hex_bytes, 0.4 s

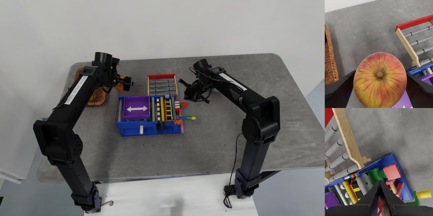R 100 725 556, -43 87 23, 78 49 -39, 0. L -200 650 590, 19 79 58, 96 -2 -29, 71. Camera 865, -1 82 57, 100 1 0

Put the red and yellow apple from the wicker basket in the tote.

800800800800800800FFF7049FA72778487A8C6A99
